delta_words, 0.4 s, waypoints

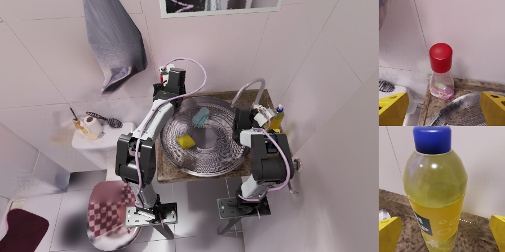R 351 787 521, 89 26 38, 40 -4 -92, 93. L -102 674 646, -23 52 82, 96 2 26, 74. Camera 930, -1 84 54, 100 1 0

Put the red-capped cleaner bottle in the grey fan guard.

R right 29 down 3 away 21 tipaway 2 ccw 2 tipright 1 close 6 L right 0 close 1
